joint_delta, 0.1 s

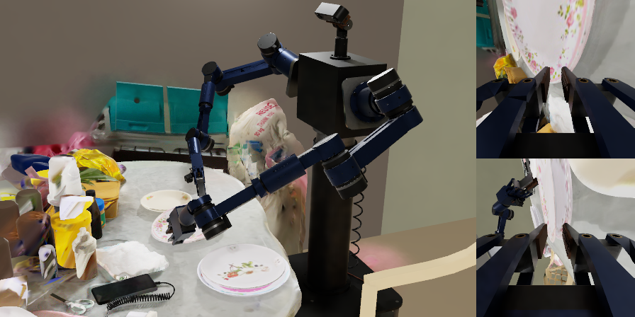R joints 145 -53 84 22 22 -43, 448 -25 65, 15 91 -40, -18 -37 -91, 23. L joints 25 62 -34 15 -58 15, 610 178 43, 8 -76 -65, -5 64 -76, 17. Camera 935 1678 851, -32 -88 -34, -94 34 0

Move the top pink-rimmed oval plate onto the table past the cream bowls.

R500499499500500501499 L500505508501494501502
